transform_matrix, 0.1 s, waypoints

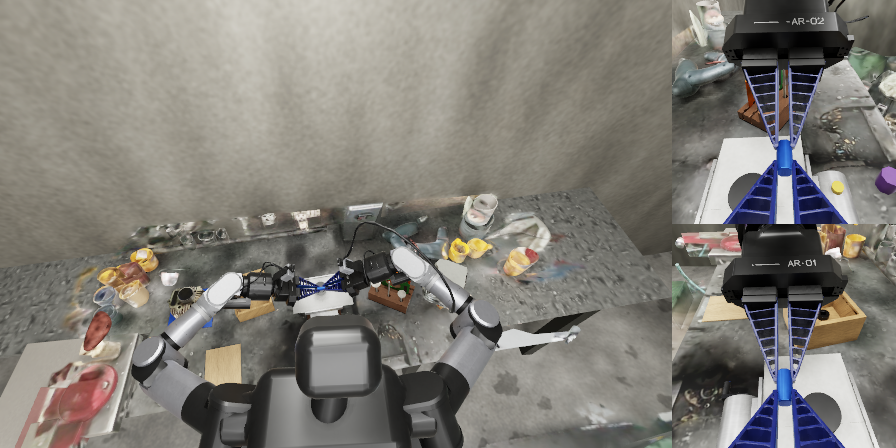R 393 4 193, -8 91 -40, 100 8 0, 12. L 391 32 188, 8 -95 -29, -100 -8 0, 13. Camera -106 -21 1155, 62 -2 -78, -5 -100 -1
right matrix: -0.039 0.996 -0.076 0.393 0.399 0.085 0.913 0.004 0.916 0.005 -0.400 0.193; gripper: 0.012
left matrix: 0.025 -0.996 0.081 0.391 -0.290 -0.084 -0.953 0.032 0.957 0.001 -0.291 0.188; gripper: 0.013

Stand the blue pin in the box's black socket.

right matrix: -0.039 0.996 -0.075 0.393 0.396 0.085 0.914 0.005 0.917 0.006 -0.398 0.194; gripper: 0.024
left matrix: 0.015 -0.996 0.083 0.389 -0.295 -0.083 -0.952 0.032 0.955 -0.010 -0.295 0.189; gripper: 0.000
